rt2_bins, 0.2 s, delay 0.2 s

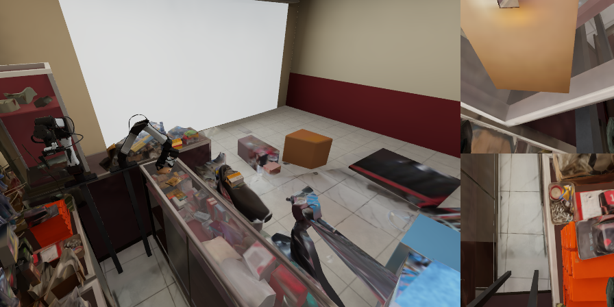R 279 -197 483, 50 0 -87, -2 -100 -1, 98. L 116 409 148, -42 -21 -88, 68 -72 -15, 98. Camera 1678 -72 1142, -68 53 -50, 62 79 0

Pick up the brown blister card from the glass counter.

0 128 128 128 128 128 128 0 128 128 128 127 128 128 0
